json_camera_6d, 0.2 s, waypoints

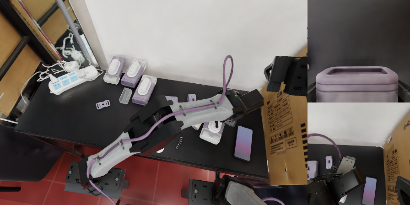R 304 -66 368, 13 -30 95, 99 9 -11, 90. L 271 44 702, 19 8 98, 90 38 -20, 71. Camera 717, 0 -46 -89
{"right": {"position": [0.304, -0.066, 0.368], "rotation": [0.051, -0.951, -0.305, 0.990, 0.088, -0.108], "gripper": 0.090}, "left": {"position": [0.271, 0.044, 0.702], "rotation": [0.393, -0.920, 0.001, 0.901, 0.385, -0.202], "gripper": 0.071}}

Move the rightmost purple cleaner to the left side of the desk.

{"right": {"position": [0.304, -0.066, 0.368], "rotation": [0.059, -0.954, -0.293, 0.989, 0.095, -0.109], "gripper": 0.090}, "left": {"position": [0.230, 0.028, 0.677], "rotation": [0.322, -0.947, -0.021, 0.925, 0.319, -0.209], "gripper": 0.031}}
